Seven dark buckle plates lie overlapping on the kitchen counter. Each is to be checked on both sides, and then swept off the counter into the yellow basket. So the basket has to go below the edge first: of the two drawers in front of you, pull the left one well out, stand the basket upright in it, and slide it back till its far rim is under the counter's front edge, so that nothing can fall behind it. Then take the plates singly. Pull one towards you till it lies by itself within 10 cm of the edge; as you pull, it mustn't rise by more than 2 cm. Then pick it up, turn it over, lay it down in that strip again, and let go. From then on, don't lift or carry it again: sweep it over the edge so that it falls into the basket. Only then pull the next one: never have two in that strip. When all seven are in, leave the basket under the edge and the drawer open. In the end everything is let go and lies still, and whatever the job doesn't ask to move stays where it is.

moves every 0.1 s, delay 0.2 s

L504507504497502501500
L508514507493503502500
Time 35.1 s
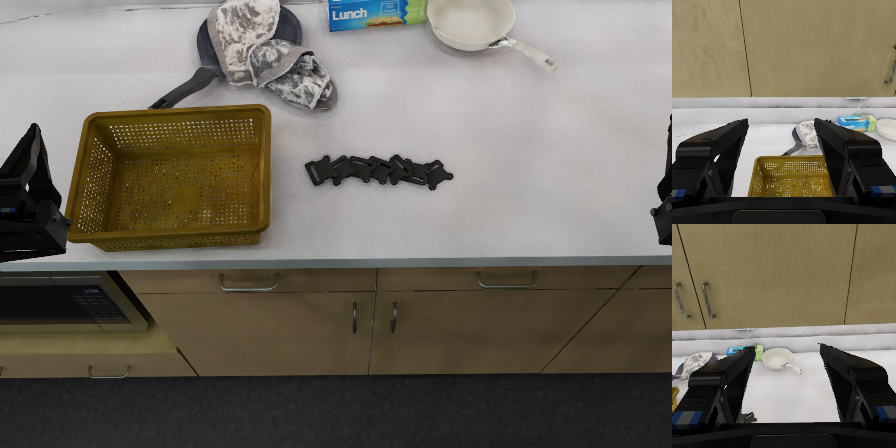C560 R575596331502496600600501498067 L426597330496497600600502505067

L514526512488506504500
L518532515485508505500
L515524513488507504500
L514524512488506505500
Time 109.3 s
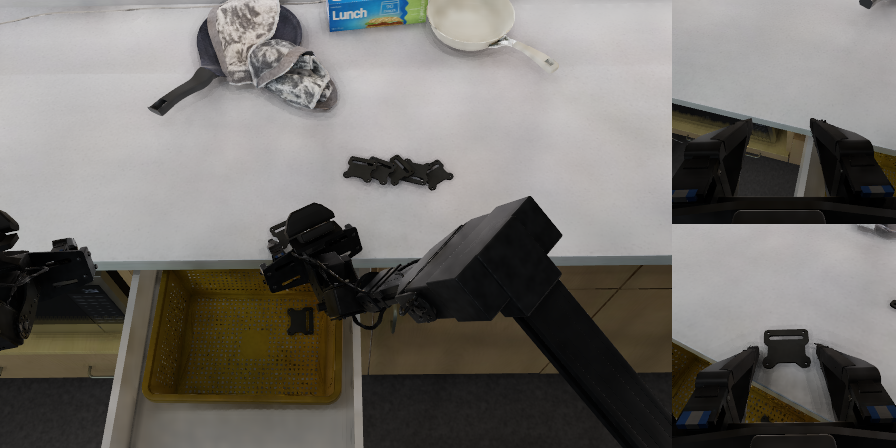C560 R476710368461551577589500545060 L397683348481559578597499524059

R498502502
R498502501
R499505501
R499507500
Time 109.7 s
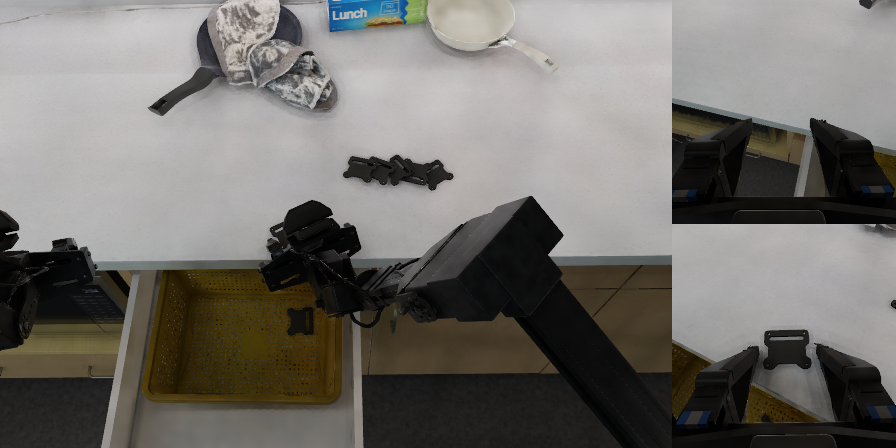C560 R476710368462552576589500545060 L397683348481559578597499524059

R500507500
R500507499
R501507498
R501507498
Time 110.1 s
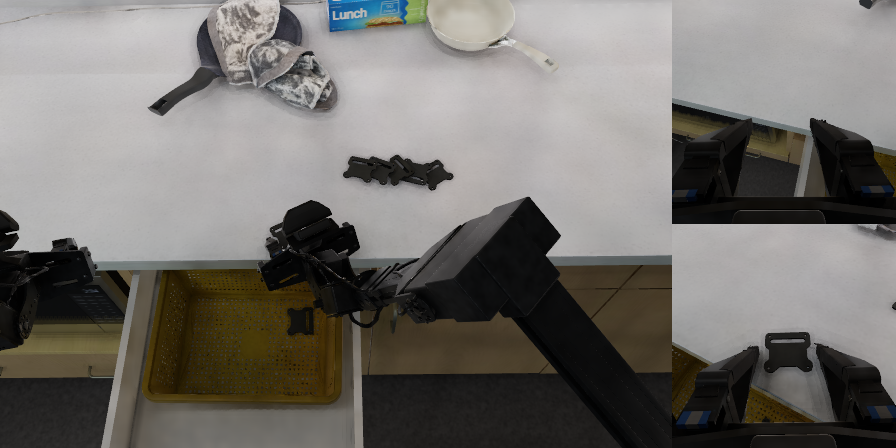C560 R475710368462551577589500545060 L397683348481559578597499524059

R501506498
R501507498
R501506498
R502507498
R501507498
R501507498
R501507498
R501507498
R501507498
R501507498
R501507498
R501507498498499498472
R502507497498499498472
R504507499499500499482
R506507501499501499493
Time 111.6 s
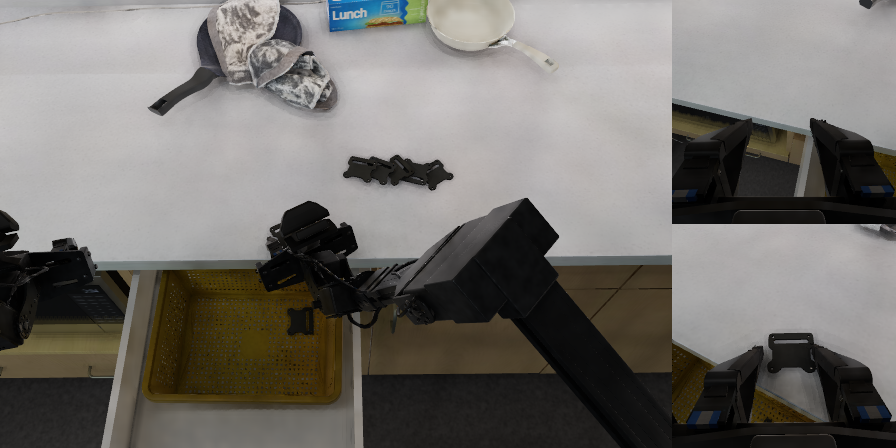C560 R474710368461551576589499546045 L397683348481559578597499524059

R507507500499501498493
R506507501498501499493
R506500501
R506493501
R506478502499501499488
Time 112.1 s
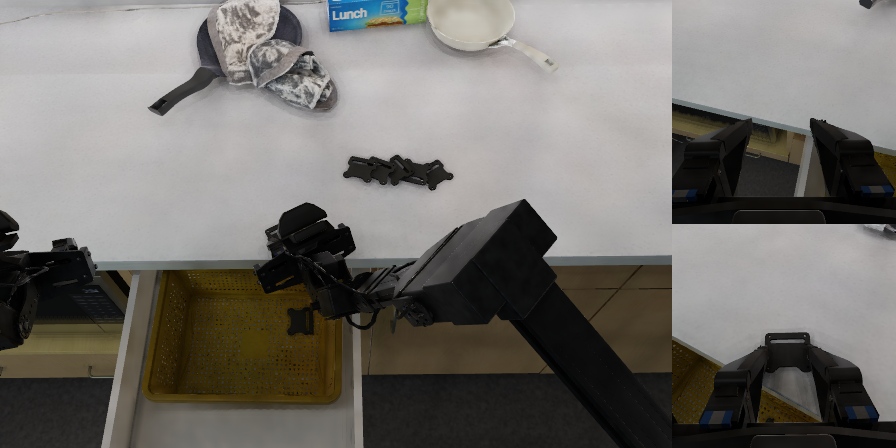C560 R474710367460551576589499546039 L397683348481559578597499524059

R504464503
R502459506
R497455509502501502490
R496464510503501503490
